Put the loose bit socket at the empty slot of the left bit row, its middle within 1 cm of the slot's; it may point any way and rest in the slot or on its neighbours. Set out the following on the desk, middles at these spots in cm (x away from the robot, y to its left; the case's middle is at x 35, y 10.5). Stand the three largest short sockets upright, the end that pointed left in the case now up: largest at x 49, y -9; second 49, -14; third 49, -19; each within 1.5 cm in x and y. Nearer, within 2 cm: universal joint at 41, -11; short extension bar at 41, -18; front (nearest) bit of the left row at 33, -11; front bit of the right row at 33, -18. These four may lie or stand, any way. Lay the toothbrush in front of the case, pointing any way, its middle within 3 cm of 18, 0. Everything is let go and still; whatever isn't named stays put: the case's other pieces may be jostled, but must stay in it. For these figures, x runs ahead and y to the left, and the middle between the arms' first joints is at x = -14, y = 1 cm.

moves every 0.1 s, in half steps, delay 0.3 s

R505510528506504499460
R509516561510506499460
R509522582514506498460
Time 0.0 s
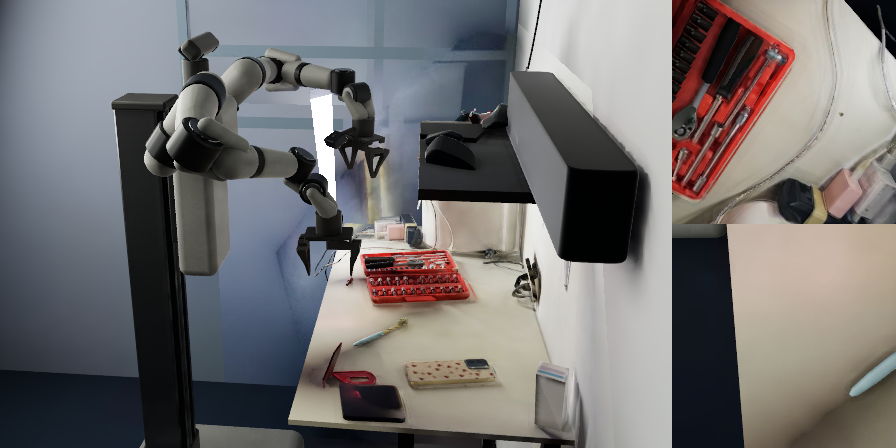C520 R499678644503600500599497490089e438593596 L519645731498600501439498579089e457590798

R509524583516506498481
R511524579514506498500e549544521
R509524580514506498500e549544525
R511518579514506498500
R517516579514506496500
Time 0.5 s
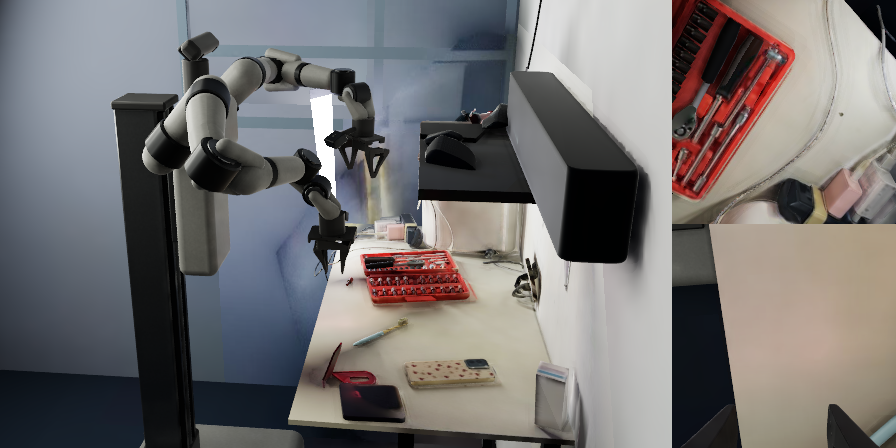C520 R501682658505599509598497483034e446603598 L519645731498600501439498579089e457590798

R507526578514506500500
R505524580514506500500
R509522582514508498500e530560539
R509520582514508498500e529556541
R508520576514506498500
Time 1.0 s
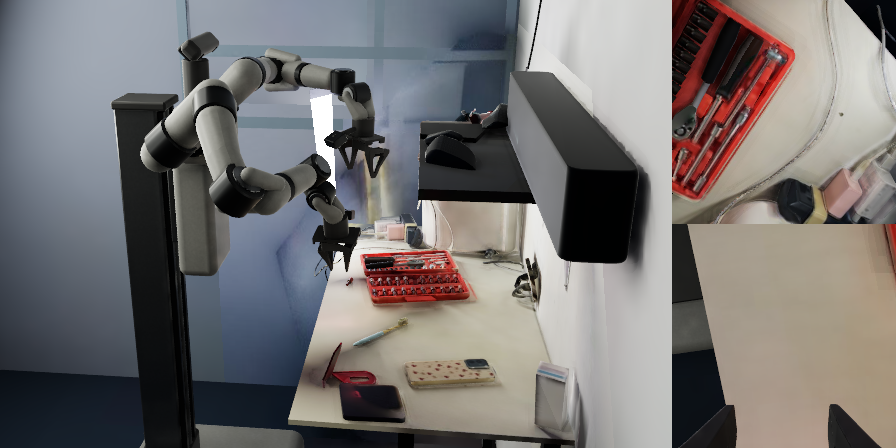C520 R505688675507598519597497475034e455617604 L519645731498600501439498579089e457590798

R509518567512504499500
R502518556510504499500
R505510548508504497500
R504506532e512512519
R504510520e511498511
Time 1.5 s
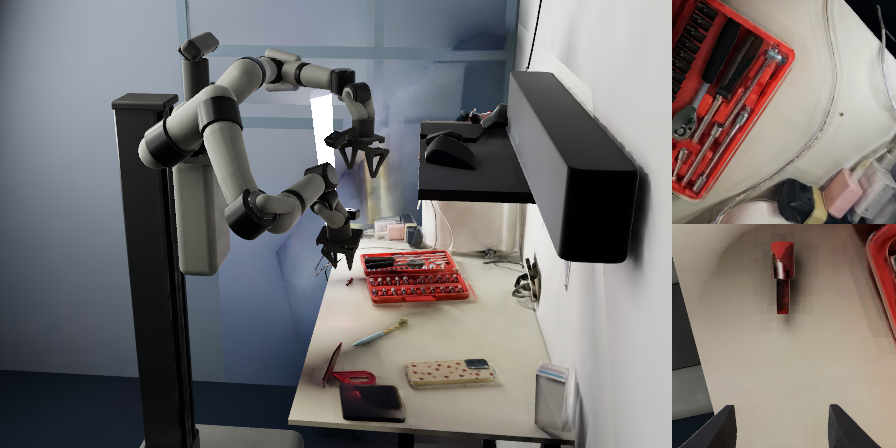C520 R507694692510595529595499469034e460631613 L519645731498600501439498579089e457590798

R506512515502500500500
R506510517
R504508516
R502508514
R499510512
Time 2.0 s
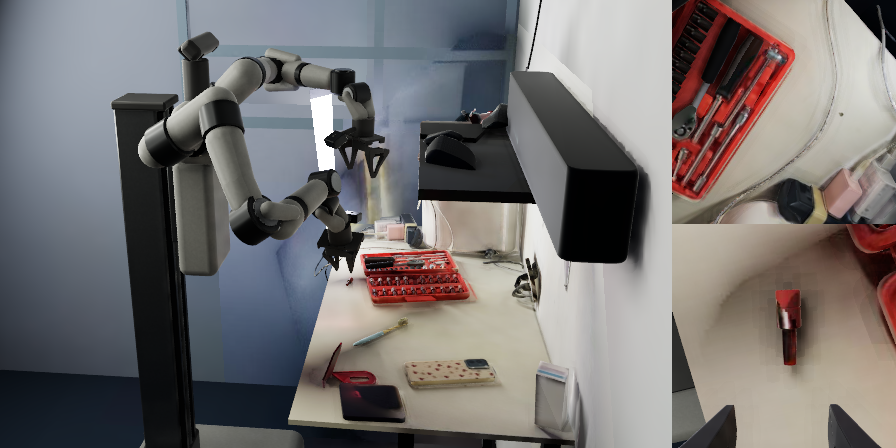C520 R508698697511595530594500466034e461635616 L519645731498600501439498579089e457590798

R502508514
R502508514504500498500e506494503
R502504514e508490503
R499500506
R504494504
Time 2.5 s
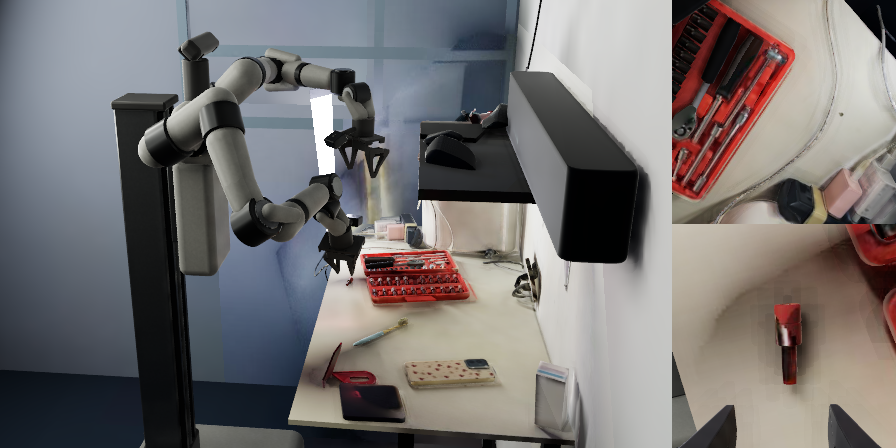C520 R508700698511594531594500465034e462637618 L519645731498600501439498579089e457590798

R502496504
R503496506
R503496506
R502496504
R503496506
R502496504
R502496504
R503494506
R501494506
R500496504
R500496504
R503494506
R501494506
R500496504
R501496506
R501494506
R502496504
R500496504
R501496506
R503494506
R503494506
R500496504
R501496506
R509502511500494498500
R518512518500490498500
R515520523502492500500
R509522523
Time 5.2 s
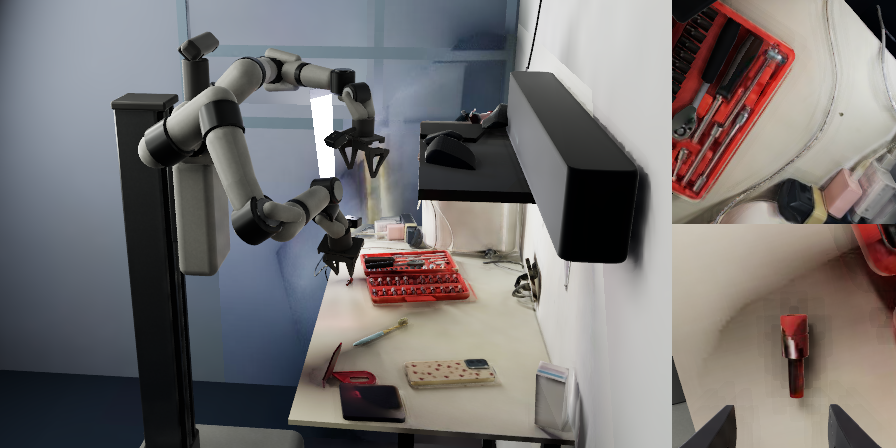C520 R508702699511594532594500466034e463636618 L519645731498600501439498579089e457590798

R500520520
R496516519
R496512517
R500510514
R497506512
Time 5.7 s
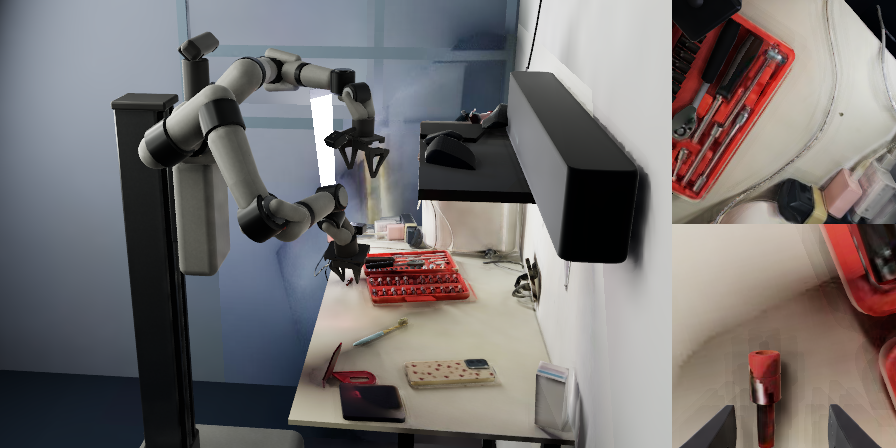C520 R512707701511594532595499468034e465636621 L519645731498600501439498579089e457590798

R495500513
R495498511500496500466
R495498511500496500466
R493500509502496502481
R495498509502498502490
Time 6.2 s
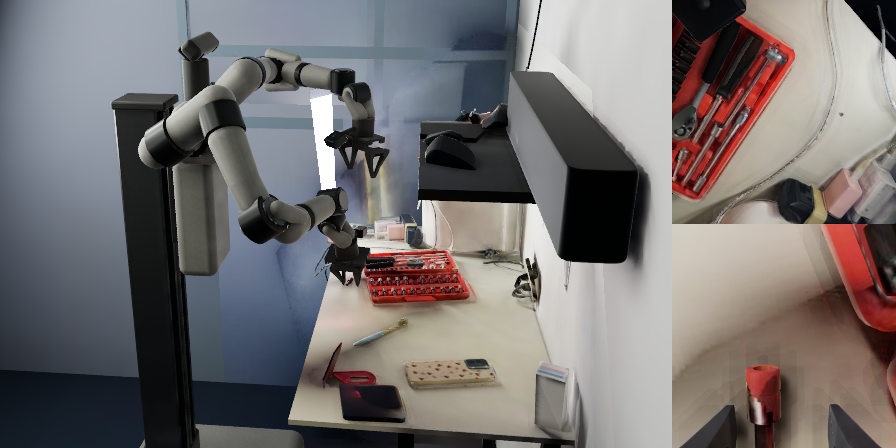C520 R512709702511594532595499468027e465637622 L519645731498600501439498579089e457590798

R495498507500498500490
R497498506500498500490
R497486506
R494472505
R504440504500496500490
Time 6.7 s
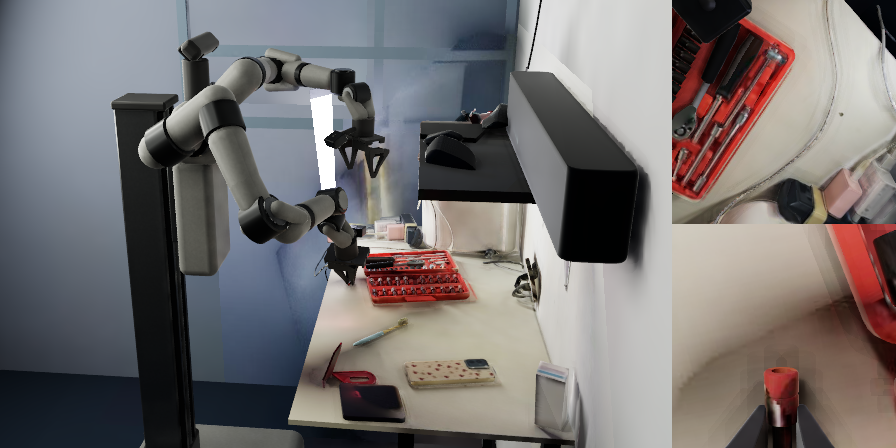C520 R512709703511594532595500469011e466636622 L519645731498600501439498579089e457590798

R521408506502494498490
R552428500502488498490
R566470497500482500490
R569494490498484498490
R566492499500482498490
R567490505500480498490
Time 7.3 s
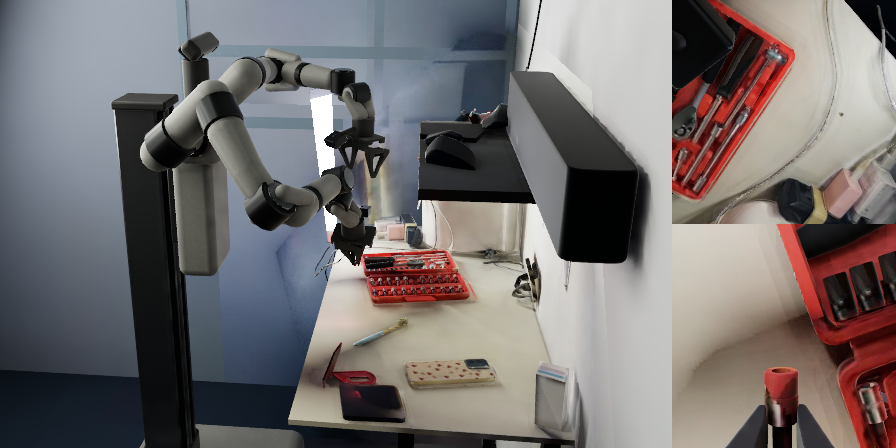C520 R517696703508594534597501474011e469628622 L519645731498600501439498579089e457590798

R568492501500482498490
R567492503500482498490
R567494505500480500490
R565492507500482500490
R539490510502488498490
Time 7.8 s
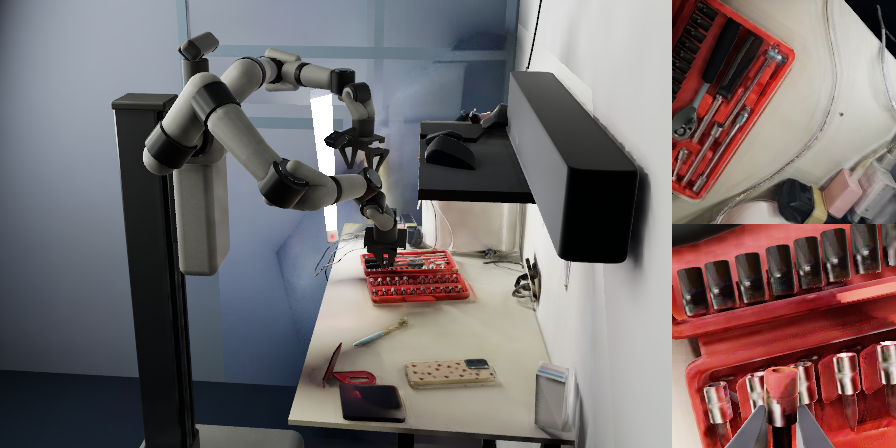C520 R535697699504594534599500488010e476619626 L519645731498600501439498579089e457590798

R528498513502490498490
R527508509500488500490
R531510507500490500490
R523506510500492500490
R511504513500494502490
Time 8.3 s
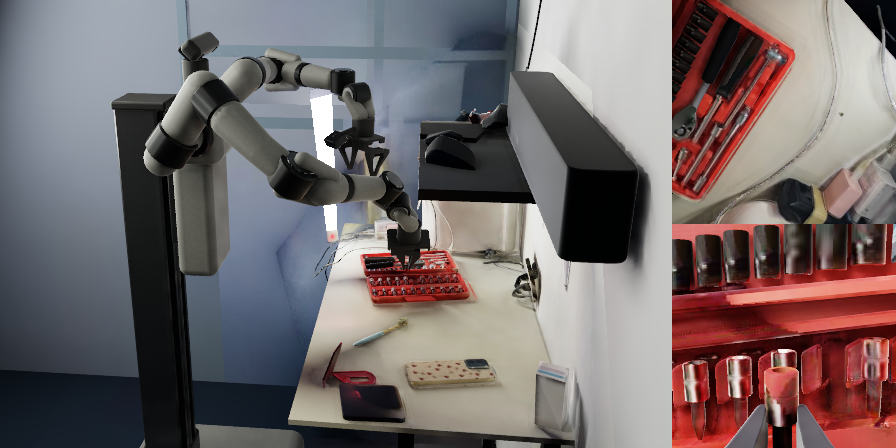C520 R547697698501594534600500499010e480617633 L519645731498600501439498579089e457590798

R502508514
R499510512
R497512510
R499508510
R501506512
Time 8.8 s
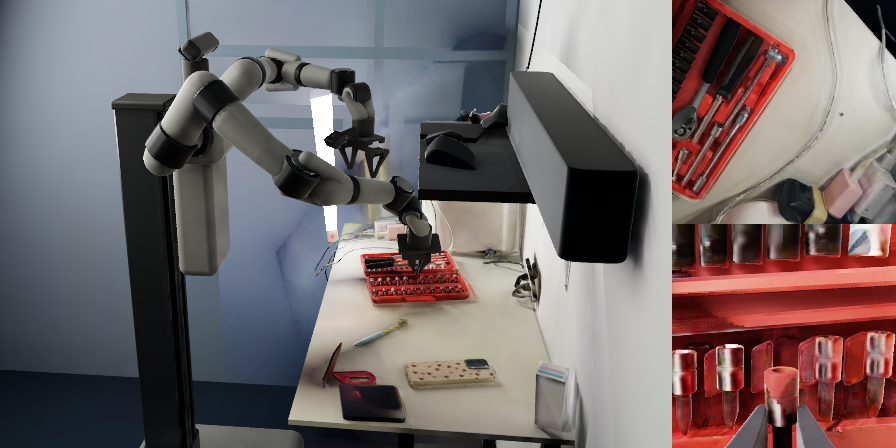C520 R552700698499594533600500502011e482618638 L519645731498600501439498579089e457590798

R501508512
R499508510
R499502510
R501498510
R501496510
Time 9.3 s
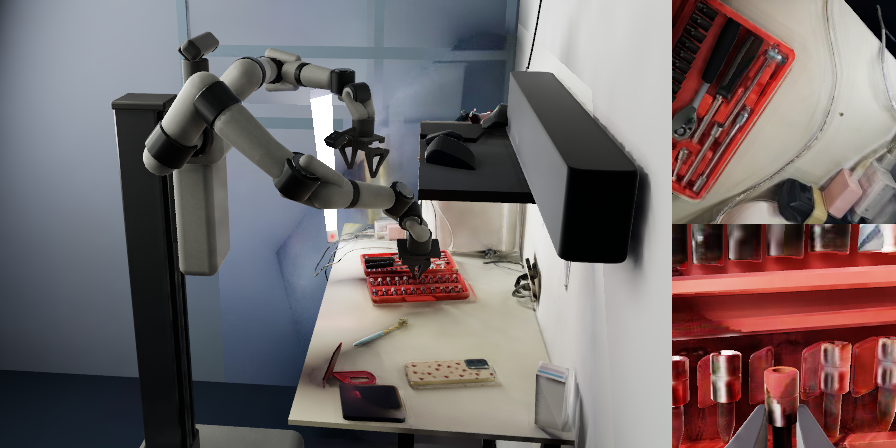C520 R552703698499594533600501502011e482620639 L519645731498600501439498579089e457590798

R501496510
R501496510
R501496510
R501496510
R501496510
R501496508
R500498504
hold
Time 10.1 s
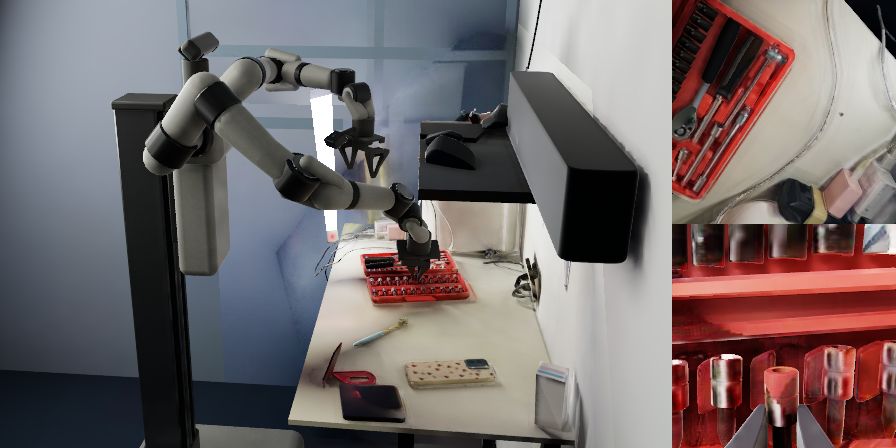C520 R552704698498594534600501503011e482620640 L519645731498600501439498579089e457590798

hold
R500502502
R498506502
R498510502
R500514500
R500510500
R500504500
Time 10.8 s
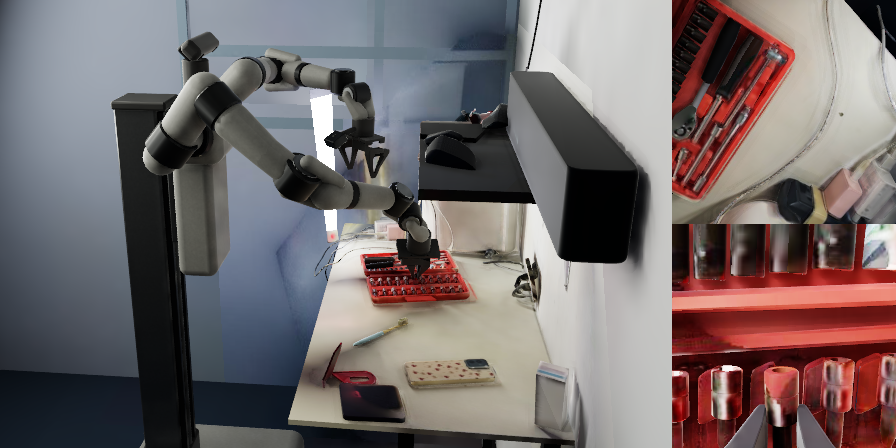C520 R552704699498594534600500503011e482620640 L519645731498600501439498579089e457590798

R500500502502500498514
R500500502502500498508
R498502498500500500505
hold
hold
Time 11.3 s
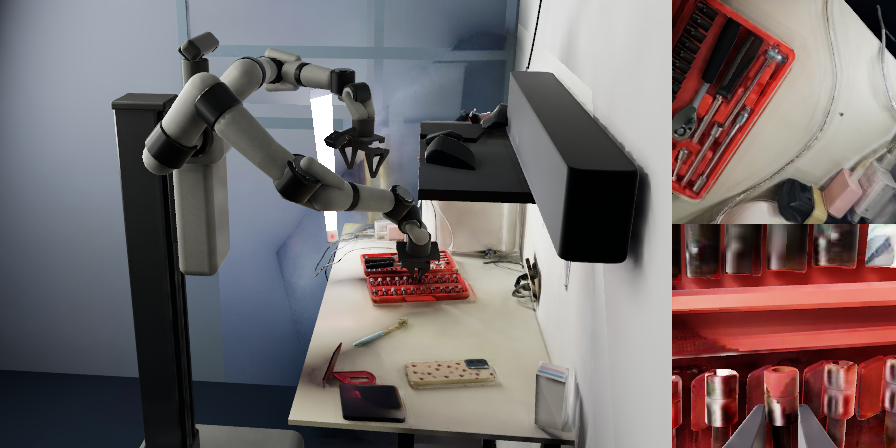C520 R552705699499594534600500503015e482621641 L519645731498600501439498579089e457590798

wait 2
R500482500
R500464500
R489454469500512500523
R475452436498522502523
R472476411494528503512
